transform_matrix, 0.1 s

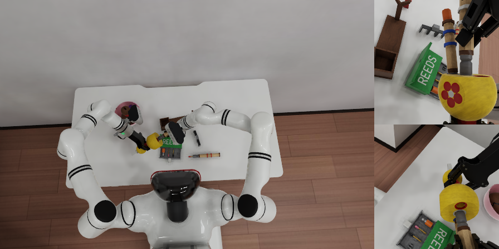R 343 45 209, 2 51 -86, 84 46 29, 21. L 298 157 163, -30 -45 -84, -88 -21 43, 30. Camera 42 -31 1300, 30 -2 -95, -6 -100 0
right matrix: -0.541 0.840 0.022 0.343 0.730 0.457 0.508 0.045 0.418 0.291 -0.861 0.209; gripper: 0.021
left matrix: 0.365 -0.880 -0.305 0.298 -0.871 -0.207 -0.446 0.157 0.330 0.428 -0.842 0.163; gripper: 0.030

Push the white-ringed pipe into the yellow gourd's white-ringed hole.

right matrix: -0.541 0.841 0.021 0.341 0.730 0.457 0.508 0.049 0.418 0.290 -0.861 0.207; gripper: 0.000
left gripper: 0.000
